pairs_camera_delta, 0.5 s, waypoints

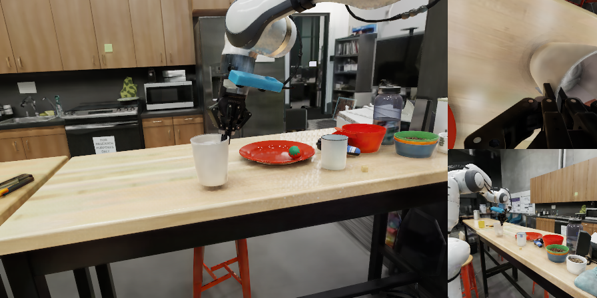R 5 -25 741, -15 97 18, -85 -3 -52, 7. Camera 307, -6 -96 -28

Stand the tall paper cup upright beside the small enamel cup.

position x=+182 y=-31 z=+7 rotation rx=-0.9 ry=+0.5 rz=-1.2
